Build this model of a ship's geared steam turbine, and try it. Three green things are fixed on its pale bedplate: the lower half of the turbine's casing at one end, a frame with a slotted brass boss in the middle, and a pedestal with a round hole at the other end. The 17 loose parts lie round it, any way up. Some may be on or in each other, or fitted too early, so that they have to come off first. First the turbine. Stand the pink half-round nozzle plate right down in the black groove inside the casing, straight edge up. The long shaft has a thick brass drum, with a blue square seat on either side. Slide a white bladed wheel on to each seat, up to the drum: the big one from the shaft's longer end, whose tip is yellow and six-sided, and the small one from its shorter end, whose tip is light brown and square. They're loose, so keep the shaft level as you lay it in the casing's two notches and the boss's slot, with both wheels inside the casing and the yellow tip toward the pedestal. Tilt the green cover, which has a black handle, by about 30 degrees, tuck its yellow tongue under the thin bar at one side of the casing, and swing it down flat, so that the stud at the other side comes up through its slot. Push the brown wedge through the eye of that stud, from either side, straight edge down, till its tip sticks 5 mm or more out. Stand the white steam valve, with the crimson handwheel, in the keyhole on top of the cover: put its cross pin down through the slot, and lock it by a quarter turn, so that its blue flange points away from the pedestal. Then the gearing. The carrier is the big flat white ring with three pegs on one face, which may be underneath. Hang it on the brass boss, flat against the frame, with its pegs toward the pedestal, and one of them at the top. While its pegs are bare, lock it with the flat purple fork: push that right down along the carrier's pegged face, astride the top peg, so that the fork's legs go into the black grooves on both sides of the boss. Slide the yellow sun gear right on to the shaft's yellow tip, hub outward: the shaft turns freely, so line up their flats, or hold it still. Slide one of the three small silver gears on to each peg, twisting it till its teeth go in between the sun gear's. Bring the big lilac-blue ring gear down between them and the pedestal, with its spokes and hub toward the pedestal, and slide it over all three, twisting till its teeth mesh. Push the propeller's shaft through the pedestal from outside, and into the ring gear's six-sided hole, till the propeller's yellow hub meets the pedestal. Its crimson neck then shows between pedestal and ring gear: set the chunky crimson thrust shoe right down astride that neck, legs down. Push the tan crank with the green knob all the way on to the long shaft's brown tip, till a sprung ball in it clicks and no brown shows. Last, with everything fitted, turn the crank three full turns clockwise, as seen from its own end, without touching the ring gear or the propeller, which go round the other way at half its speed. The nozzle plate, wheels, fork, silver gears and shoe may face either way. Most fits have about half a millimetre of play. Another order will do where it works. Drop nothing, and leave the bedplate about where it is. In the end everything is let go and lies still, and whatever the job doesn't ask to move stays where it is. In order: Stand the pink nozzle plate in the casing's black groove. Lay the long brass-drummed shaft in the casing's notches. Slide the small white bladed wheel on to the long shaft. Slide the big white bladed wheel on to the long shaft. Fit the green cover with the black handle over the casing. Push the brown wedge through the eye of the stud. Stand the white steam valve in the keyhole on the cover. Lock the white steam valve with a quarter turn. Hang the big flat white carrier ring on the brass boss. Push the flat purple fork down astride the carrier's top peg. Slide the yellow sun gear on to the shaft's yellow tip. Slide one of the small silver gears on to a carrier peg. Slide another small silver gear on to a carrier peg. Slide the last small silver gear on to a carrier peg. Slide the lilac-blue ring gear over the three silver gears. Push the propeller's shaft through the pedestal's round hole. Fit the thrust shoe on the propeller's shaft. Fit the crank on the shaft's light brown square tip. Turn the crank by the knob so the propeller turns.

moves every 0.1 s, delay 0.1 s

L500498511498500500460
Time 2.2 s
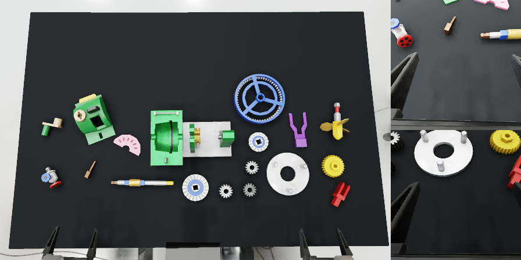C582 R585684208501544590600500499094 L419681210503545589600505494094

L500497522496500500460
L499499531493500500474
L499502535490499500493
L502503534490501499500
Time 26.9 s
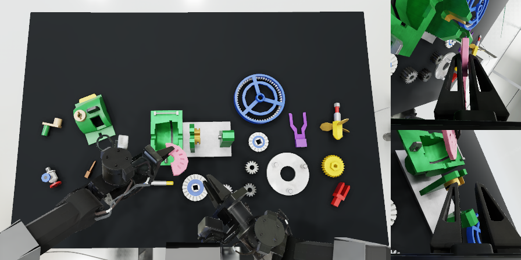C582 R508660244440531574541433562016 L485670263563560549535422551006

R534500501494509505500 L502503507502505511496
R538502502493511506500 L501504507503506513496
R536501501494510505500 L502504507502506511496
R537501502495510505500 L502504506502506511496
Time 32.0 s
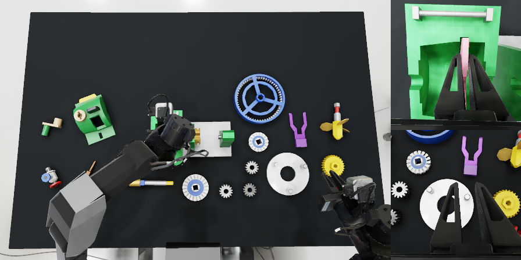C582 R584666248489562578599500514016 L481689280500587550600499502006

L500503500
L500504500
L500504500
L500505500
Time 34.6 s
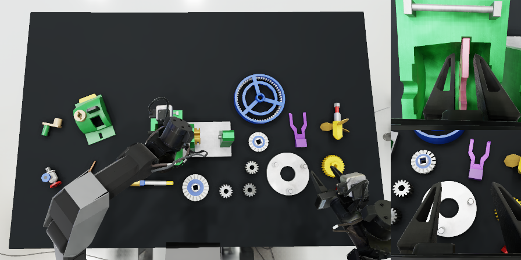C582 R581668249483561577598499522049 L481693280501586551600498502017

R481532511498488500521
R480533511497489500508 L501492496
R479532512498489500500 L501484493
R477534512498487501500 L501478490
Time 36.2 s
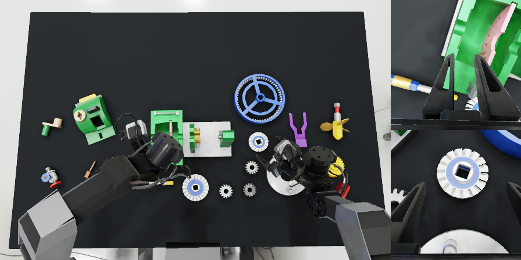C582 R556705267449564558575500567081 L470681265495591542594491532018

R499501500 L481500486495483496500
L481501487495482496500
L482503486495482496500
L483503487495482496500
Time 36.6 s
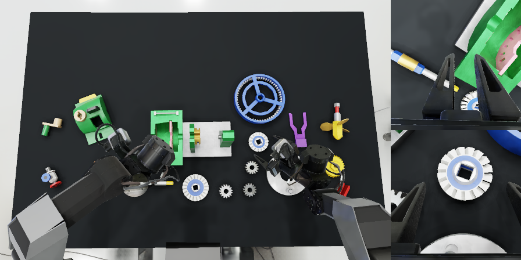C582 R555707268448565556574501568081 L464682260491594534583488555018

L483505487495483496500
L484506487495483495500
L485507487495482495500
L486508489496481495500
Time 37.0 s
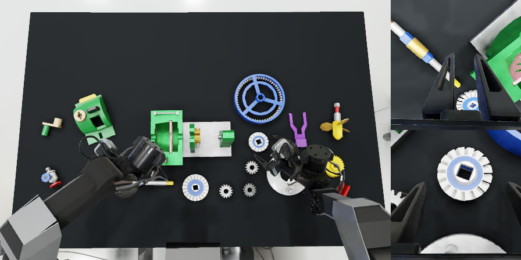C582 R555707268448565556574501568081 L457685254490597523564489576019

L487510489496482496500
L487511488496482496500
L488513487495482495500
L489514486495482495500
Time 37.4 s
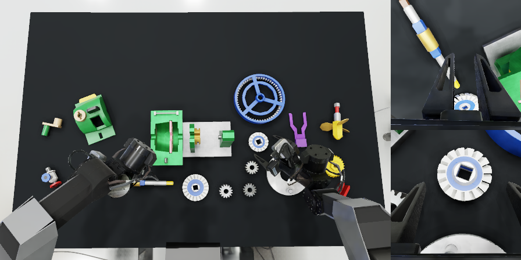C582 R555707268448564556574500568081 L453689249492599514542491590019

L490517485495482496500
L492519485495482496500
L495520485496484497500
L497518487497488498500
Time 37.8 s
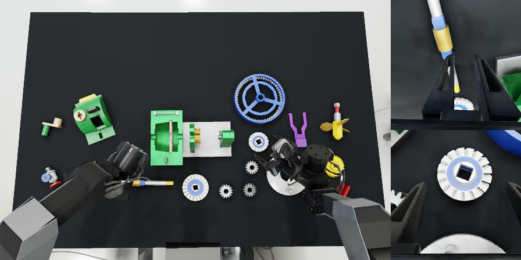C582 R555707268448564556574500568081 L451695244496600506520495598019

L499515489497491498500
L499512492498493498500
L499510494499495499500
L499509495499497499500
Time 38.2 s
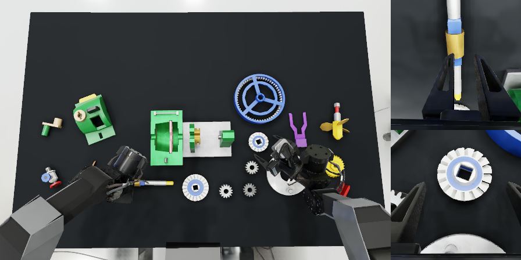C582 R555707268448564556574500568081 L450702240499600502506498600019

L500508496
L500508497500498500500
L501508497499497500500
L501507497
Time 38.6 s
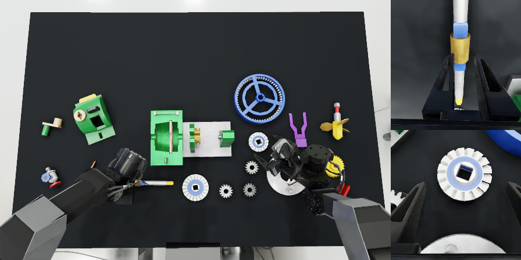C582 R555707268448564556574500568081 L450704239500600502503498600019

L501506497
L500504498
L500502499
hold
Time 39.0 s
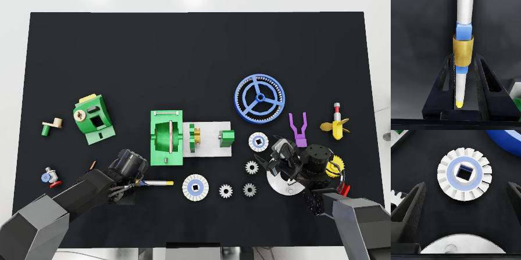C582 R555707268448564556574500568081 L450706238500600501502499600019

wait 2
L500504499500499500521
L500507499500500500521
L499508499499500501512
L499506499
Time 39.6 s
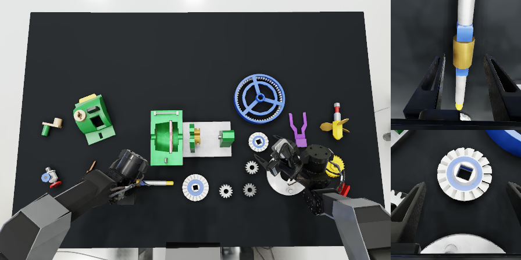C582 R555707268448564556574500568081 L451707238500600501501499600038

L500506500
L500507500
L500508499
L499506499
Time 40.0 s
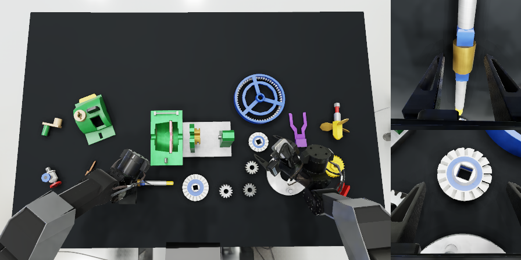C582 R555707268448564556574500568081 L451710238500600501501499600039

L499506499
L499507500
L499508499
L500505499
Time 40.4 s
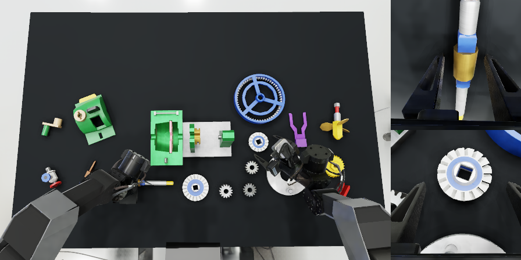C582 R555707268448564556574500568081 L451712238500600501500499600039

L500502499
hold
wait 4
L500501500500500500461
L500501500500500500461
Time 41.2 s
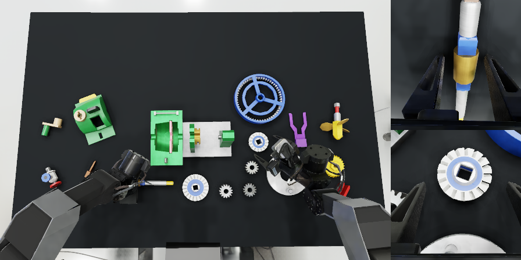C582 R555707268448564556574500568081 L451713237500600500500500600033

L500501501500500500475
L500501500500501501480
L500501500500500501480
L500501500500500500480
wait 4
R499503502
R498505504
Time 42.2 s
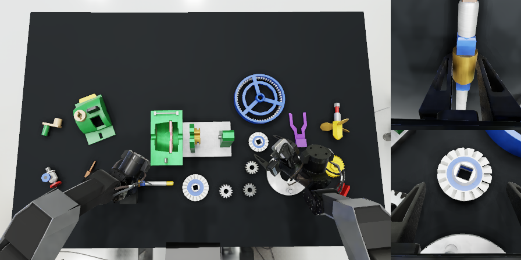C582 R555706268448564556574500568081 L451713237500600500500500600022

R498505504
R497507503
R496507504
R496506504
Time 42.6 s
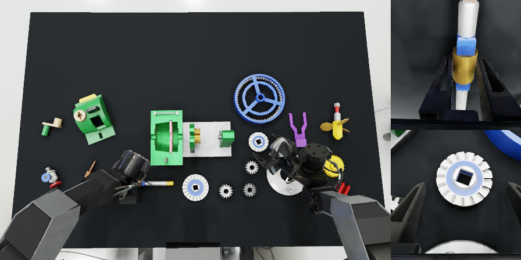C582 R554708269447564557573500568081 L451713237500600500500500600022

R497506504
R497506504499501500500
R497506504
R496507504
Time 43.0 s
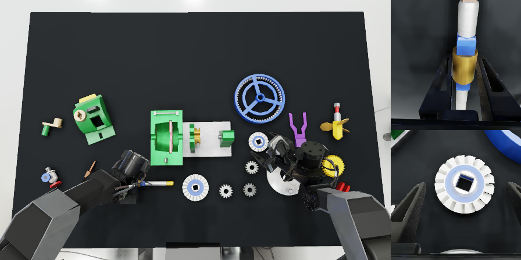C582 R552709271448564556573500568081 L451713237500600500500500600022

R496507504
R497506503
R498504502
R499502501
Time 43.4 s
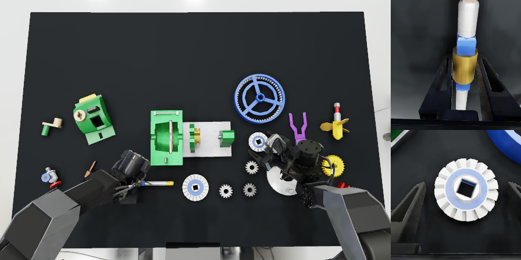C582 R551711272448564556573500568081 L451713237500600500500500600022

hold
hold
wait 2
R501501500500500500460
R500501500500500500460
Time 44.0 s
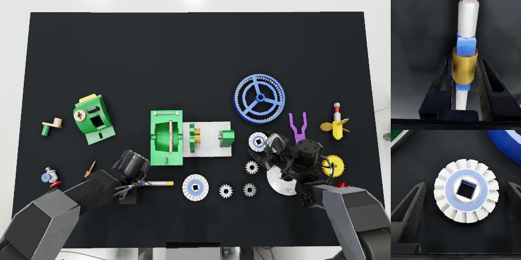C582 R551711272448564556574500568075 L451713237500600500500500600022

R500501500500500500460
R501500500500500500460
R501500500500500500460
R500501500500500500460
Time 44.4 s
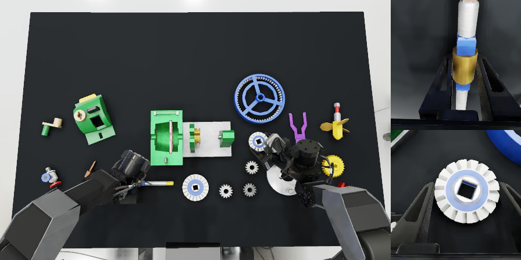C582 R551711272448564556574500568063 L451713237500600500500500600022

R500500500
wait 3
R500498501 L500489500
R499496501502499500490 L501476501
R499496501 L505465506503505502490
R499498501 L511458515508510503490
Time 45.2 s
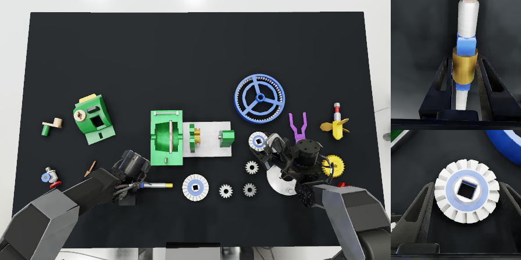C582 R551711272448564557574500568063 L450710236497600498502503600022

L512465514507509502490
L511468512507511503490
L509467511508515506490
R500498501 L511467511509517506490
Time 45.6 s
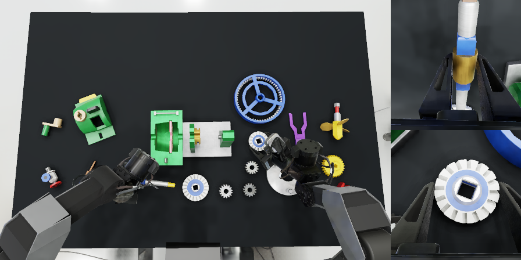C582 R551711273448563557574500568063 L453698241491599507516495599022

L511470509508517506490
L509474507508516506490
L508475506508516506490
L506477504508516506490
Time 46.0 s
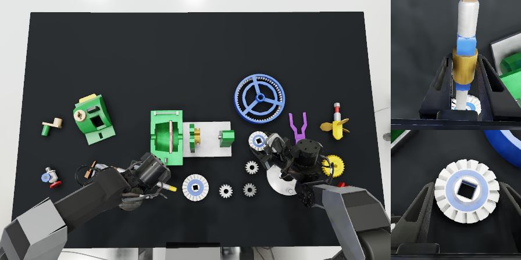C582 R551711273448563557573499568063 L456689245483597520539488591022

L506478504508517506490
L505479503508517506490
L504479503508516506490
R500489499 L504480502509516506490
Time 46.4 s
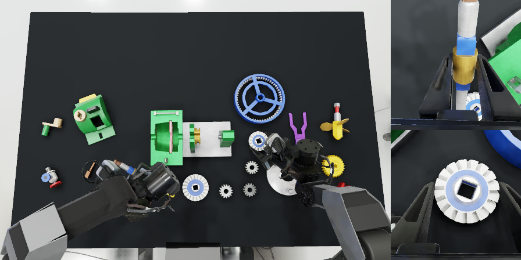C582 R551711273448563557573499568063 L459683246479592533561486578022

R500478499499501501490 L504480502509515506490
R502467493500499502490 L503481501508514504490
R503463486502496504490 L501484500507513504490
R505469485502496503490 L500485501506510503490
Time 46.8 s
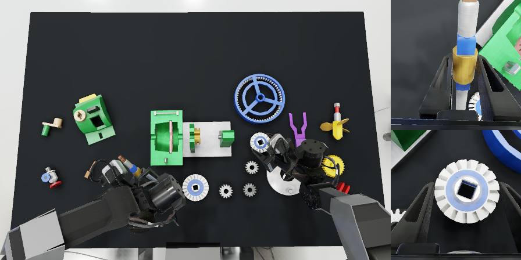C582 R550703270445563555572502570063 L461678247479586546577486562022

R495472490502496504490 L499486500506509503490
R482473493501494506490 L500487501506509503490
R474472494500493508490 L500487500506510503490
R480478497501495506490 L499489500505506501490
